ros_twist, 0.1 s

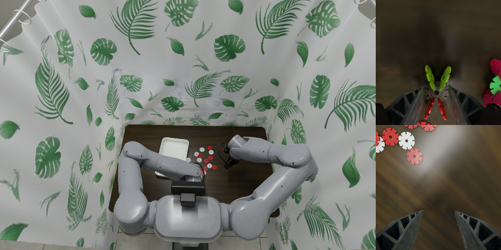R 349 -237 103, 0 0 -100, 71 -70 0, 40. L 233 -3 26, 3 2 -100, -9 100 2, 31. Camera -122 -12 1320, 52 3 -85, 3 -100 -1

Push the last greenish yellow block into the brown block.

right_twist: {linear: {x: 0.000, y: 0.000, z: 0.000}, angular: {x: 0.00, y: 0.00, z: 0.00}}
right_gripper: {position: 0.039}
left_twist: {linear: {x: 0.000, y: 0.000, z: 0.000}, angular: {x: 0.00, y: 0.00, z: 0.00}}
left_gripper: {position: 0.043}
